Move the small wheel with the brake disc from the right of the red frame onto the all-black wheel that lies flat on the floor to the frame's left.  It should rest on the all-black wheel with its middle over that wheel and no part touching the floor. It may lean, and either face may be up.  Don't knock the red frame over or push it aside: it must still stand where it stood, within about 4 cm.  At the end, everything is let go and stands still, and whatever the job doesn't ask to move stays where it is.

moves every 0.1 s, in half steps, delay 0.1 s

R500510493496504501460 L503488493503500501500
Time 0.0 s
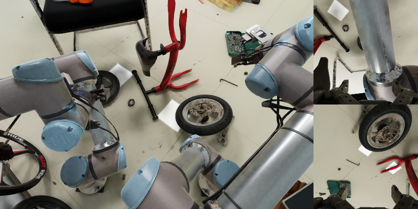C561 R587630367503586551400502502088 L437634345485557581401489490088

R498518487493508500460 L505478485507500503500
R495542474482518505460 L513442468513500506500
R493562467472528509490 L517408453519500507500
R486578468462540515464 L521380444520500509500
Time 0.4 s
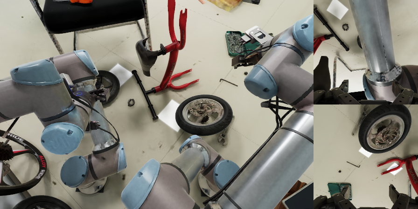C561 R587632365504588548400501505073 L438631343484555582401488489088

R481590472455548522479 L524362439520500509500
R475592483450554523494 L523350440516500506500
R470590494447556525500 L524344441515500505500
R464586507447558521500 L522342445511500502500
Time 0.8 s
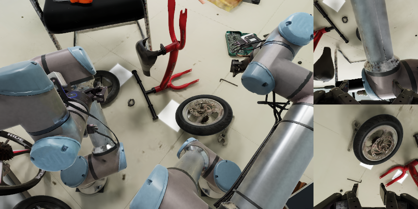C561 R585642362503595531403496524045 L440616337483547586402486488088

R459584515445558519500 L519340449508500502500
R454584521445558514500 L518340455
R450582526444558510500 L514340460
R445584529443556504500 L513346465500500500500
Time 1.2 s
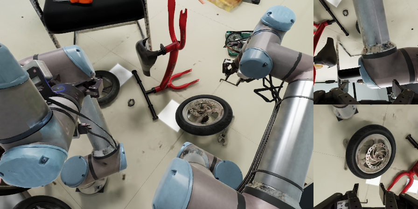C561 R580653363499600508412495548044 L443597331482544588402485487088

R440586532442556499500 L512352471
R434590534441554493500 L511360476497500499500
R429592534442554488500 L509368480494500499500
R427594531443550482500 L506382484
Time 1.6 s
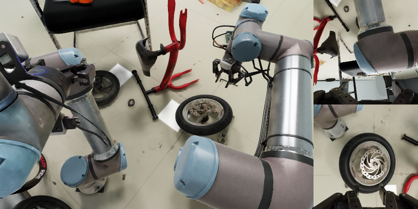C561 R573663367497599484426508567044 L444578327482544588402485487088

R426596529445546478500 L504394488
R433592522452540478500 L503412491496500498500
R439588516460534479500 L503428493
R455572508469524482500 L501448494
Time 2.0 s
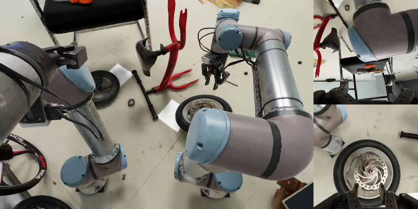C561 R565675370499593463442530576044 L445565325482546587402485488088

R468558502480516487500 L502462496
R480538499487510492500 L501476497
R489524498494506494500 L502486499
R494514499 L500492500
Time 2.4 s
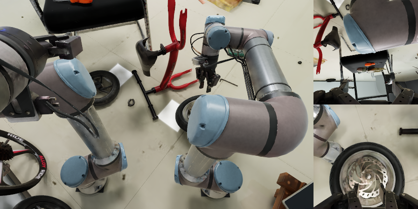C561 R560682371501588453450541576044 L445560325483547587402486488088

R497508499
R499504498
hold
hold
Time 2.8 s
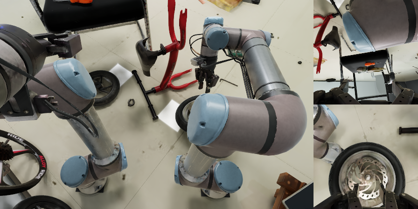C561 R560683371501588453451542577044 L445559325483547587402486488088

hold
R500514493
R501526487
R501548473497500499500
R502566463
R503580453497502499500
R502590448
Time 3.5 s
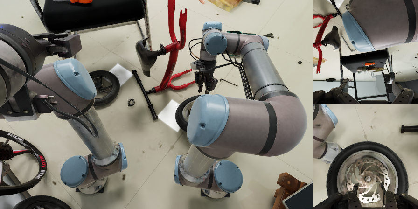C561 R559688368502588452451543576044 L445559325483547587402486488088

R502586451
R502578456
R501560466
R502544475
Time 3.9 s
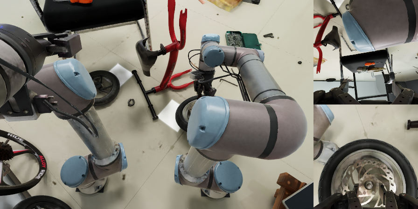C561 R560699362501587451452543576044 L445559325483547587402486488088

R503528483
R502516489
R501508494
R501504497
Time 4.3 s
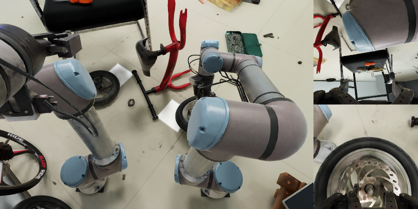C561 R560703360501587451452543576044 L445559325483547587402486488088

hold
hold
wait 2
R501498502500500500460 L508498495500506500500
R501498502500500500460 L517494489501510502500
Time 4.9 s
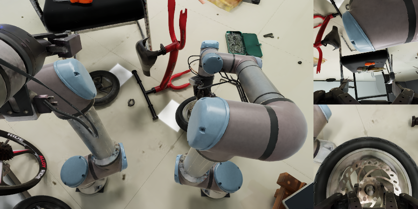C561 R560703359501587451452543576044 L445559325483547587402486488088

R501498502500500500460 L538482470504524502500
L557472456509536503500
R500498500500500500464 L575460432515552505500
R501500502500500500480 L588452412519564504500
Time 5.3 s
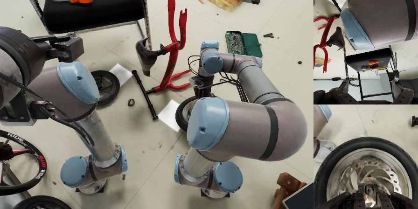C561 R560703359501587451452543576016 L449558322490545589401485496088

R500500500500500500489 L590446393521570503500
R500500500500500500489 L589444380523576502500
R500490500500500500489 L578442368523578499500
R500480500 L568440360522578497500
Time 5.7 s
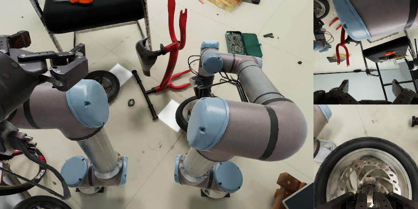C561 R560703359501587451452543576011 L460551310515538592404483522088

R501452494502506499490 L553442358521576496500
R501426490504510499490 L540444359520572494500
R488400470512528504490 L526452375517564494500
R475382452519544507490 L517458391516554495500
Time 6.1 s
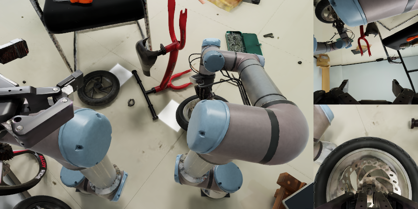C561 R560699359500588452454543577011 L467545294544529585415481550088

R448394443527558509490 L507468416511542495500
R425412437531568511490 L504476437509530496500
R388440442531568511490 L503484460505520497500
R357458450528564510490 L501490476503512498500
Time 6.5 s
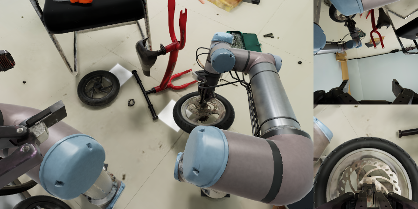C561 R555686352488592462471533590011 L469540283560524577426480564088

R333470456523550506490 L501494487502506499500
R316478460518536505490 L500498493
R308482458512524504490
R304484456508516502490
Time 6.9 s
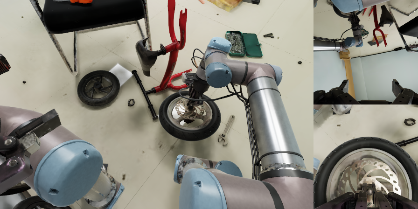C561 R536682347479595476491523597011 L469540280563523575428479566088

R304486452506510501490
R302488450504508499490
R301492448504508499490
R301494451504508499490
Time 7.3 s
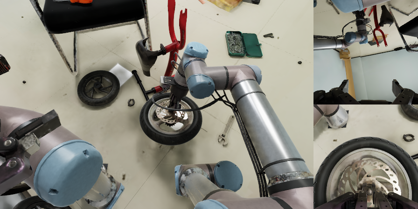C561 R513680342477595479496520598011 L469540280563523575428479566088

R300494456506512501490
R300496464506516501490
R299496481511522502490
R299494495514526503490
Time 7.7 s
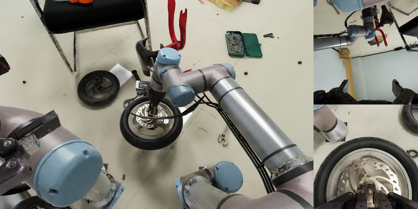C561 R489680337477596483501518598011 L469540280563522575428479567088

R311486518520528501490
R326478537527530501490
R357472548529528500490
R382466553531524499490
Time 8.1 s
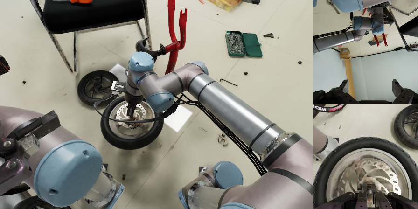C561 R467679338475597493512511599011 L469540280563522575428479567088

R415468546526520500490
R440470537519514500490
R461478525513508501490
R477486515507504500490
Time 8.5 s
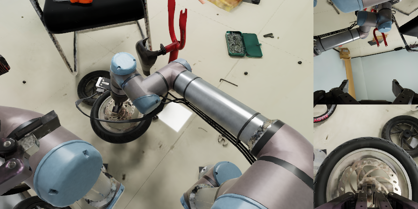C561 R456675344476597505521500598011 L469540280563522575428479567088

R487490509
R492494505
R495496503
R496496501
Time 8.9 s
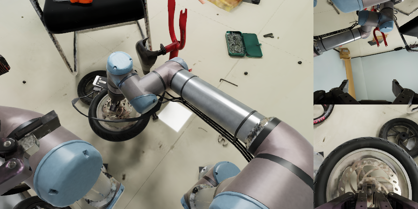C561 R454674345476597507522498598011 L469540280563523575428479567088

R496496501
R496496501
R488496508503500501490
R481496515506500501490
R455498534512498500490
R434498553518496498490
R407502573524494496490
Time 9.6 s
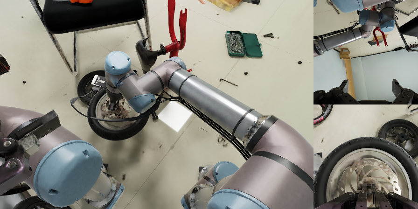C561 R452674347477597509522496597011 L469540280563522575428479567088

R386504589528492496490
R374506599533492495490
R366508606534492494490
R365508612537494495490
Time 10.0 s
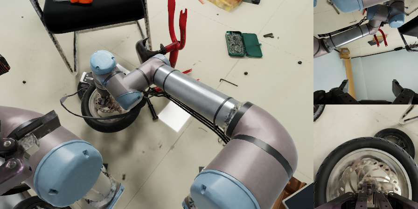C561 R440675357478596519519485597011 L469540280563522575428479567088

R366506616537494495490
R367506618540494495490
R368506620540494495490
R374514614540496495490
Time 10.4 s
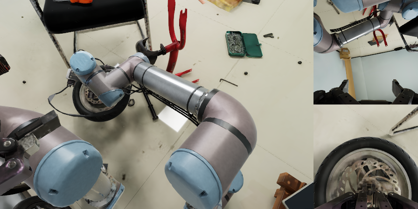C561 R425676371480592533516470594011 L469540280563522575428479567088

R379522610538496496490
R395538595533498495490
R409550583527498497490
R431558562521498499490
